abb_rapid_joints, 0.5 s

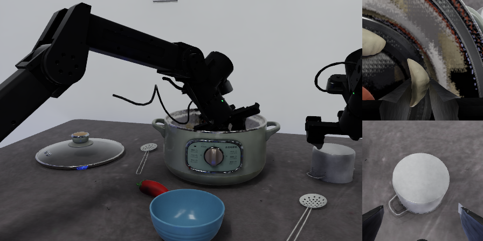R joints 4 105 70 -9 0 0, 498 -275 91, 69 4 -72, 6 -100 0, 90. L joints -32 140 128 -38 12 -23, 507 -65 77, 36 -52 -78, -30 -85 42, 20. Camera -201 -127 306, 93 27 -24, 28 -96 0
T_ROB_R: MoveAbsJ [3.8,104.9,70.4,-8.9,0.1,-0.2], vmax, fine, tool0;
T_ROB_R: g_MoveTo 89.6;
T_ROB_L: MoveAbsJ [-31.5,140.2,127.8,-37.9,11.6,-23.2], vmax, fine, tool0;
T_ROB_L: g_MoveTo 20.2;

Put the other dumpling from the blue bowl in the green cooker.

T_ROB_R: g_MoveTo 90.8;
T_ROB_L: MoveAbsJ [-31.8,140.8,128.3,-36.9,11.9,-23.2], vmax, fine, tool0;
T_ROB_L: g_MoveTo 0.0;
